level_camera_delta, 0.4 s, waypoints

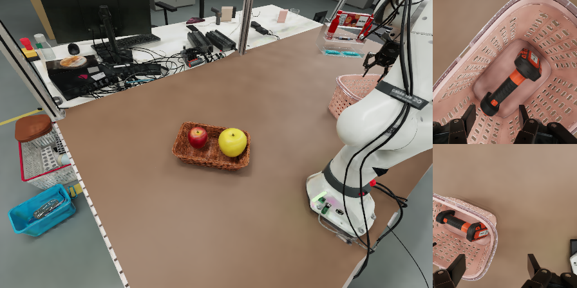R 931 346 1000, -10 98 -20, 84 19 51, 80. L 754 464 867, 1 100 3, 80 1 -60, 60. Camera 671, 6 75 66, 100 -8 0

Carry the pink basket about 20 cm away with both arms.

R495558445510523495494 L444498477496456500501
